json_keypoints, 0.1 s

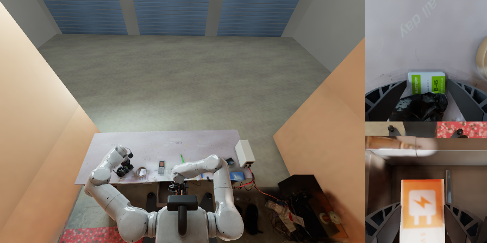R 240 21 -38, -31 0 -95, -3 100 1, 47. L 428 455 16, 0 0 -100, -63 -78 0, 73. Camera -43 8 1246, 62 -1 -78, 0 -100 1
{"right": {"points": [277.0, 21.6, 75.9, 241.2, -12.3, -38.5, 239.2, 54.5, -38.2]}, "left": {"points": [429.0, 455.3, 136.4, 399.3, 419.1, 16.6, 457.7, 491.5, 16.3]}}

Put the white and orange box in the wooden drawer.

{"right": {"points": [276.7, 21.5, 63.8, 240.3, 6.7, -50.5, 239.4, 35.1, -50.4]}, "left": {"points": [429.0, 455.4, 129.7, 400.5, 420.5, 9.8, 456.7, 490.6, 9.7]}}
